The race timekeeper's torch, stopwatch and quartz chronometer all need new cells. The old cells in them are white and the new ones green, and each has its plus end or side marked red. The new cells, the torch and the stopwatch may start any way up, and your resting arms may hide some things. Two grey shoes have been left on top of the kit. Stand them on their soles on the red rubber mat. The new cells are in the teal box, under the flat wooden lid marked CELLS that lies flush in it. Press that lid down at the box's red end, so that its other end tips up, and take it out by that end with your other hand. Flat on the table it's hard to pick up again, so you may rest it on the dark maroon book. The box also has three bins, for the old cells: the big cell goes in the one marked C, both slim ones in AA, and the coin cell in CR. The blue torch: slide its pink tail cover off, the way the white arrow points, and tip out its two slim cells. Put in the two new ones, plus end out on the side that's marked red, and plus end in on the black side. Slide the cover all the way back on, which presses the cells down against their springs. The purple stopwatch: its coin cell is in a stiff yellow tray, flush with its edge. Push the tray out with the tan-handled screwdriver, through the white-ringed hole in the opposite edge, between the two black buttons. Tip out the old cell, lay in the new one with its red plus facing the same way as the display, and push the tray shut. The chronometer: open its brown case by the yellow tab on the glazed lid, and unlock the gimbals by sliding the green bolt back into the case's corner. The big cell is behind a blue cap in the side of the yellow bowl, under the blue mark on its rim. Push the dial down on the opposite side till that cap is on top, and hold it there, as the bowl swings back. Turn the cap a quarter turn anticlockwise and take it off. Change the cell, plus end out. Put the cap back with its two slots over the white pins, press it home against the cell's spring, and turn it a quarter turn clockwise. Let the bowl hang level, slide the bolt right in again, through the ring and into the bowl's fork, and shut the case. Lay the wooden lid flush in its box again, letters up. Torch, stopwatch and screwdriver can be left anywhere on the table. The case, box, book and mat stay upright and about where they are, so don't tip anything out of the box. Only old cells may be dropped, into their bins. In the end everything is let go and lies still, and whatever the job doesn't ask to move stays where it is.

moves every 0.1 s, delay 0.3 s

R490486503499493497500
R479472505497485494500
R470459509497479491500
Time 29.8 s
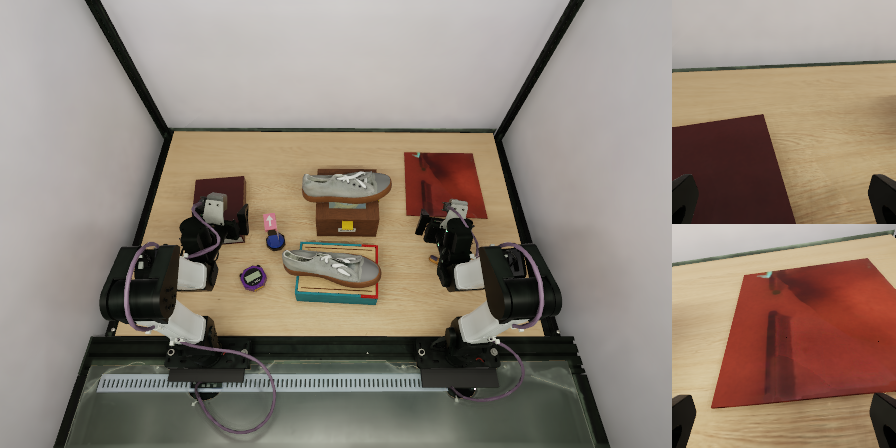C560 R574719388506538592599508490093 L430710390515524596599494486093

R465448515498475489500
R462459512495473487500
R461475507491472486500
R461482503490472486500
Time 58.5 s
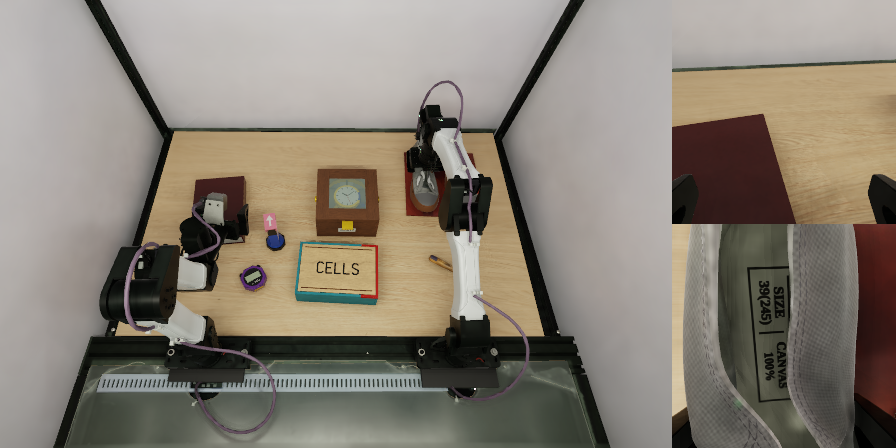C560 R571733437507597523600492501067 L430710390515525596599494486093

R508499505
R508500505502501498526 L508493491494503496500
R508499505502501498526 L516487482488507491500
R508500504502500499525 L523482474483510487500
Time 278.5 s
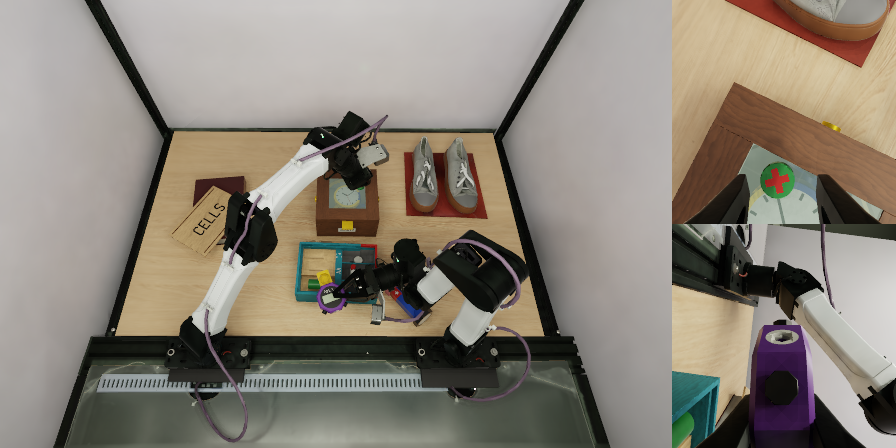C560 R501708322405505469499401485024 L522704406542586529546508412038

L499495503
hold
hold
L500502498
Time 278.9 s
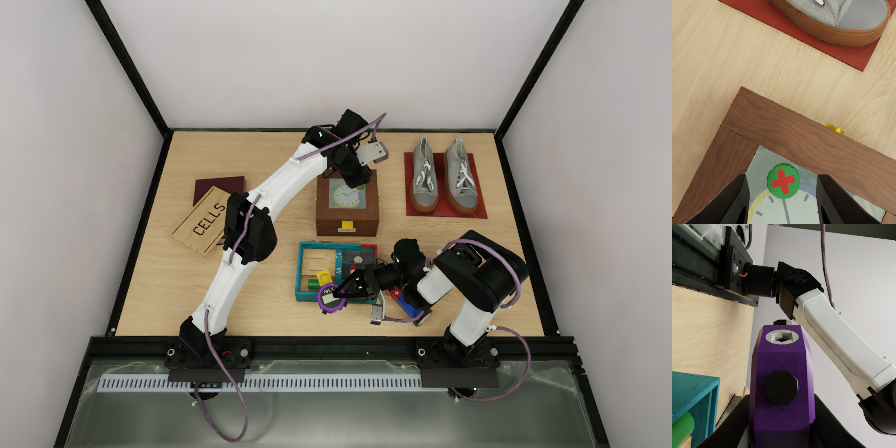C560 R501708322405505469499401485024 L522702408544585531547508412038

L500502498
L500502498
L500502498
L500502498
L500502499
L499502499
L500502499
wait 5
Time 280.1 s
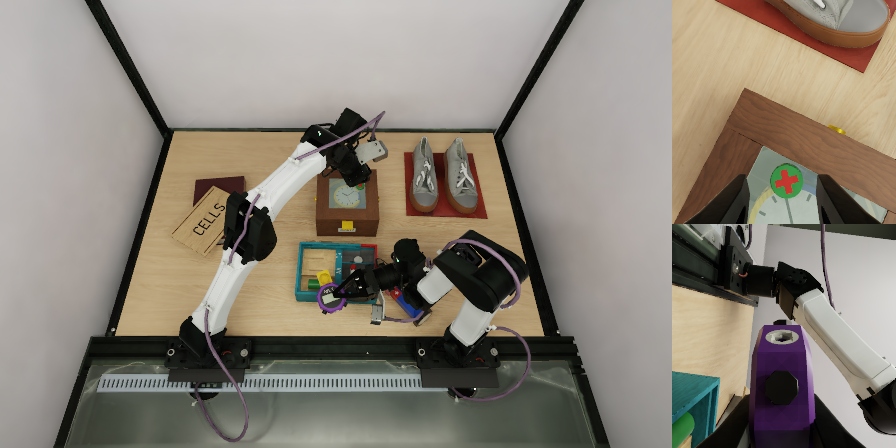C560 R501708322405505469499401486024 L522703407544585530546507412038

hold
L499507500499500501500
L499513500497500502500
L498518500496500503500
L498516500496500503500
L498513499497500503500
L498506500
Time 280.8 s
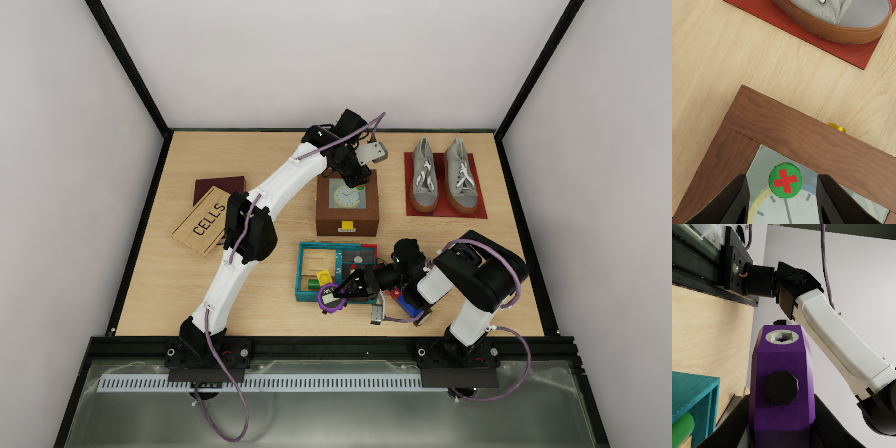C560 R501708322405505469499401486024 L522706407543586528546506412038

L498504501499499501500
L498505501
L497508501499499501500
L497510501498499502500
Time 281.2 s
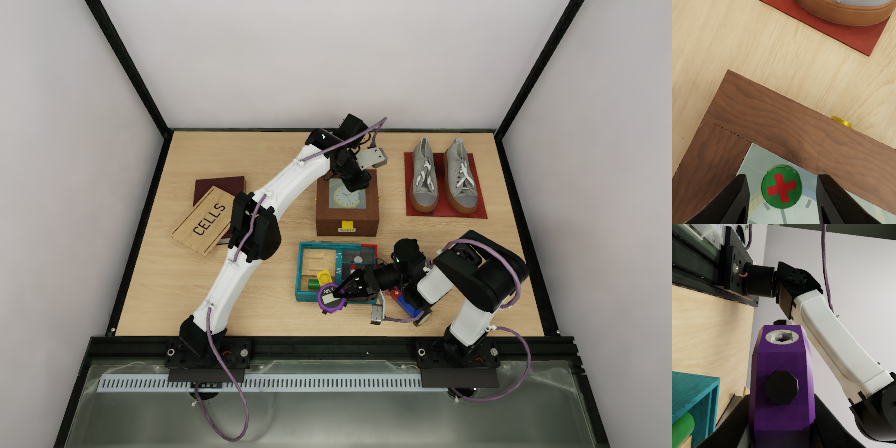C560 R501708322405505469499401486024 L521710407540588525546504411038

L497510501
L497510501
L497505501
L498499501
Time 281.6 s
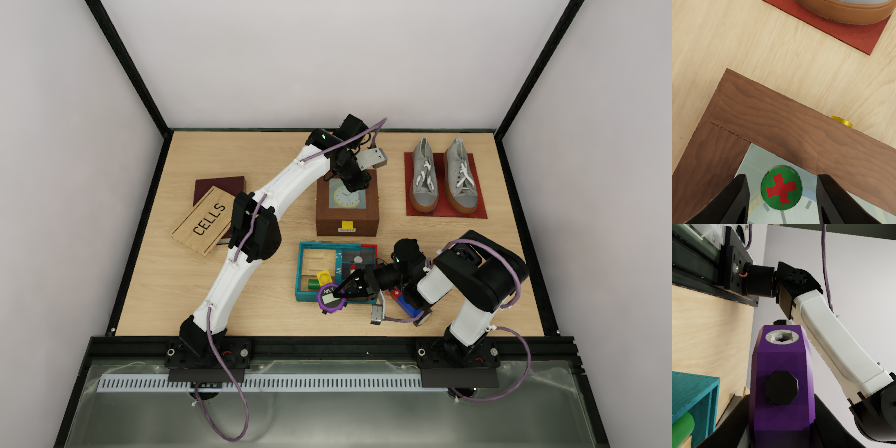C560 R501708322405505469499401486024 L521712407539589524546504411038

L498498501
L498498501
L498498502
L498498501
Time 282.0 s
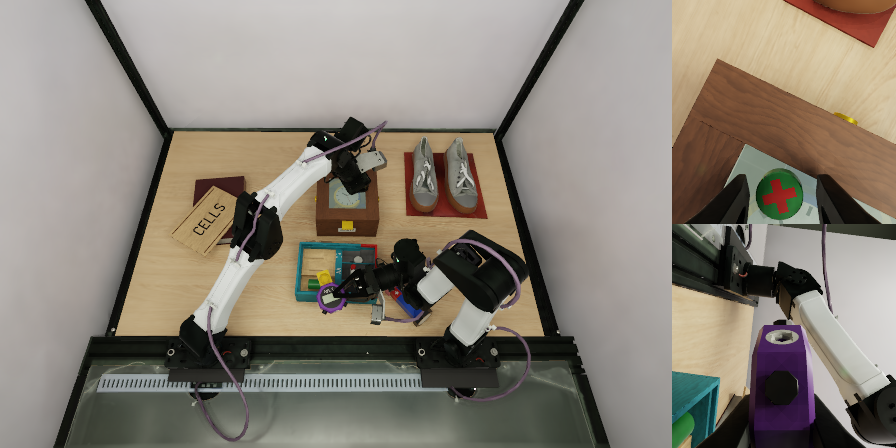C560 R501708322405505469499401486024 L521713407538589524546504412038

L498498501
L498498501
L498498501
L498498501
L498498501
L499498501
L499498501
L499498501
L499498500
L500498500
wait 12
L500498500501500499462
L500498500501500499462
L500499500500500499478
L501499501501500499478
L501499502501500499478
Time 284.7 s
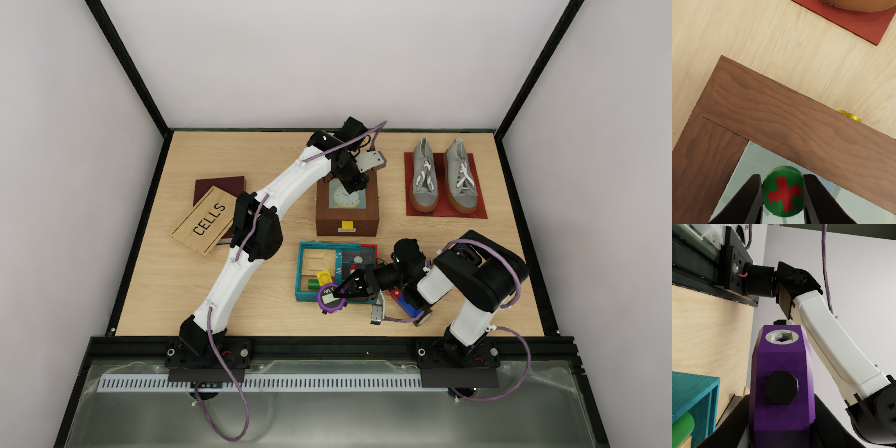C560 R501708322405505469499401486024 L521714407538589524547504412023

L494483493
L487468483501501499490
L483463471501508500490
L484461465503515500490
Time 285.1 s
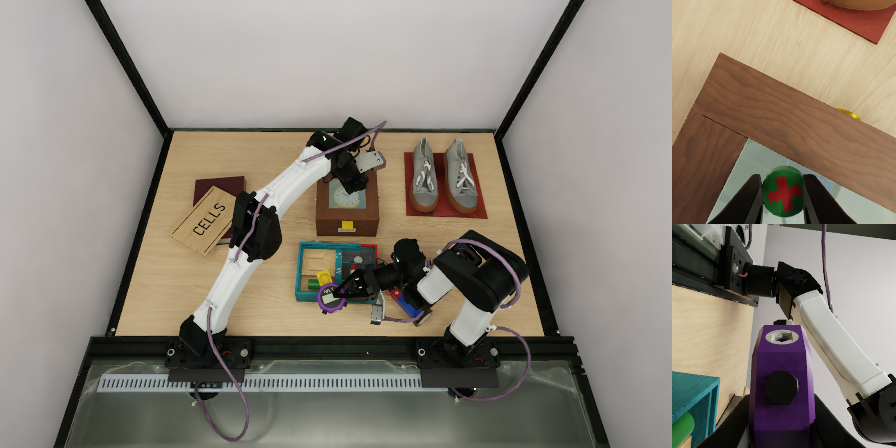C560 R501708322405505469499401486024 L520714407538589524547503412023

L489474471502516500490
L491489466501521501490
L492500462499525502490
L489504454499530504490
